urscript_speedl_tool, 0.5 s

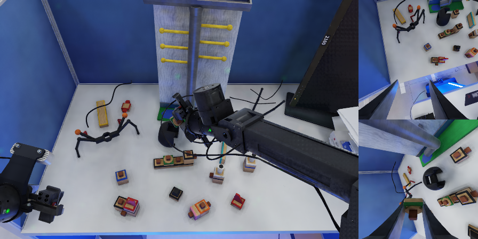R 3 530 451, -49 62 62, 51 77 -37, 31. L -267 483 214, 16 81 56, 97 -1 -26, 57. Camera 703, 1 76 65, 100 -1 0

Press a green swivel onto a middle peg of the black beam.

speedl(in_tool([-0.011, 0.011, 0.036, -0.49, -0.15, 0.50]), a=5) # right
rq_move(255) # right
speedl(in_tool([0.001, 0.003, 0.000, 0.00, 0.00, 0.00]), a=5) # left
rq_move(88) # left
